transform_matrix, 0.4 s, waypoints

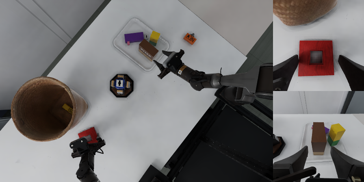R 388 -201 100, 86 -4 -50, -4 -100 0, 58. L 406 334 24, 43 -24 -87, -47 -88 1, 100. Camera 335 44 938, 5 -6 -100, -77 -64 0
right matrix: 0.502 -0.041 0.864 0.388 -0.021 -0.999 -0.036 -0.201 0.865 0.000 -0.503 0.100; gripper: 0.058
left matrix: 0.768 -0.473 0.431 0.406 -0.407 -0.881 -0.240 0.334 0.494 0.009 -0.870 0.024; gripper: 0.100

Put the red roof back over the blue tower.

right matrix: 0.509 -0.027 0.860 0.388 -0.016 -1.000 -0.022 -0.201 0.861 -0.003 -0.509 0.100
left matrix: 0.769 -0.465 0.439 0.413 -0.403 -0.885 -0.231 0.336 0.496 0.001 -0.868 0.018
